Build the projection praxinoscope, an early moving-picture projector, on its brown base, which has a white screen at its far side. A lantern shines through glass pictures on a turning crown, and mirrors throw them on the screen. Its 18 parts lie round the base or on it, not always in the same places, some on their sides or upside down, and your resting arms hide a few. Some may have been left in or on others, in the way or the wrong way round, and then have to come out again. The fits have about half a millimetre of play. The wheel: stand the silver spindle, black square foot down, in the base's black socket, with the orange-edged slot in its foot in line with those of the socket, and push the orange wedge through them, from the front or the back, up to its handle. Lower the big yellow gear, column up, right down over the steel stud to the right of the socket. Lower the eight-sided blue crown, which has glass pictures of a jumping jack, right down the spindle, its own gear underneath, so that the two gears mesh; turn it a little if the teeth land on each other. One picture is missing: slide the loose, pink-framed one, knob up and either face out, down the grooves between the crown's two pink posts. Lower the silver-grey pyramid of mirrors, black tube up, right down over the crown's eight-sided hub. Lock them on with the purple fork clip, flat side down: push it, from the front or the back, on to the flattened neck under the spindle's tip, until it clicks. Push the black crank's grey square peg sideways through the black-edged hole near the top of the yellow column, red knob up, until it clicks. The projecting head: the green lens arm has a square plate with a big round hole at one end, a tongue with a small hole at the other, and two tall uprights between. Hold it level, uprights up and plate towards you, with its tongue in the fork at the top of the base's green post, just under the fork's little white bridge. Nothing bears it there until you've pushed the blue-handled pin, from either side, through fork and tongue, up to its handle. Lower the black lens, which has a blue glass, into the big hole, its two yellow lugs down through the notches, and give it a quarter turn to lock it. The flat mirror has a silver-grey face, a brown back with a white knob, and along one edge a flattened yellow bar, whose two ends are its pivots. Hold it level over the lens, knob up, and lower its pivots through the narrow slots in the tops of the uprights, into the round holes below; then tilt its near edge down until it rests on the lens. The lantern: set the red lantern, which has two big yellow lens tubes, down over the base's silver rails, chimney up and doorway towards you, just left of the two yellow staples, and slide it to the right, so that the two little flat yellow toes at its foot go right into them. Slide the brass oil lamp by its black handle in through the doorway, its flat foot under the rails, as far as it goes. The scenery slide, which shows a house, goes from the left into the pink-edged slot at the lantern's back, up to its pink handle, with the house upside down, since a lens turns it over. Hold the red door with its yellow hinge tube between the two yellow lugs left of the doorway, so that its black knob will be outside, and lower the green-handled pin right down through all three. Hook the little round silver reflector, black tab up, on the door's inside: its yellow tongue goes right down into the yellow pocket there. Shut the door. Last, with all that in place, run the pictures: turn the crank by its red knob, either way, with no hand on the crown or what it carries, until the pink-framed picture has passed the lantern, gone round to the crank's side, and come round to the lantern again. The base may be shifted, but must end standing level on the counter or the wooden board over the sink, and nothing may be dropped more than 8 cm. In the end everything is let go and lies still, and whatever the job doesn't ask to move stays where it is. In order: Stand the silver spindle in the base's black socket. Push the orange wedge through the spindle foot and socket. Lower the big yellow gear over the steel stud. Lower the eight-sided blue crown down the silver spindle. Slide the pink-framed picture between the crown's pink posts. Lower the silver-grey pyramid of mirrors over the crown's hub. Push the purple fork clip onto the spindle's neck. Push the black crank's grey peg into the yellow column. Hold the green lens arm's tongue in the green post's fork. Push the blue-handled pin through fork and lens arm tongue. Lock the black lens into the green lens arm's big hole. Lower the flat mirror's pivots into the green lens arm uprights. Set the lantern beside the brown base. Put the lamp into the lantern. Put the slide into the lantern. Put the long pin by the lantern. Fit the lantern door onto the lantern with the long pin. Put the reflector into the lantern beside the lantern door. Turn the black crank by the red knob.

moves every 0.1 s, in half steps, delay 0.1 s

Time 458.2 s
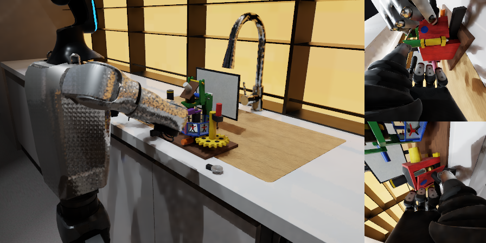C519 R474574483559577526533507406017e491548417 L467561501561473425577498563022e397560479

R500492498
R498482496
R496474496
R496466494
